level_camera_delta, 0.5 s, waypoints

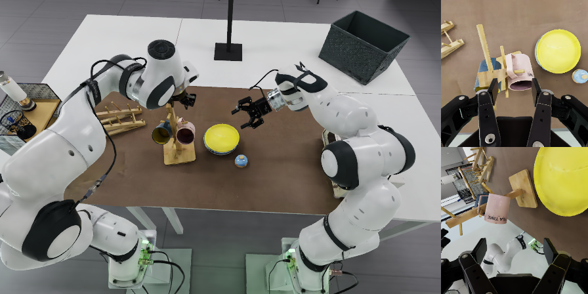R 85 819 680, -86 47 -21, 51 82 -26, 86. L -151 687 645, -3 94 34, 99 8 -13, 52. Camera 1040, 1 84 55, 100 -2 0

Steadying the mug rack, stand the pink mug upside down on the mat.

R350555495473509540502 L454514510496481491501
